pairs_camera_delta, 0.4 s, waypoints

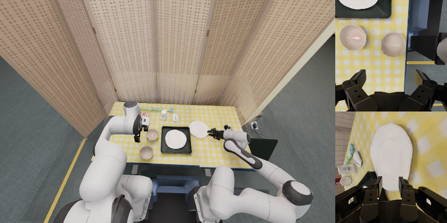R 393 204 1212, -61 3 79, 49 80 35, 30. L -200 175 933, -1 66 75, -2 75 -66, 85. Camera 1151, 2 -63 -78

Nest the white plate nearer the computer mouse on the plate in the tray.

R: position x=+14 y=+3 z=+21 rotation rx=+2.8 ry=-1.9 rz=+3.5 grip=+1
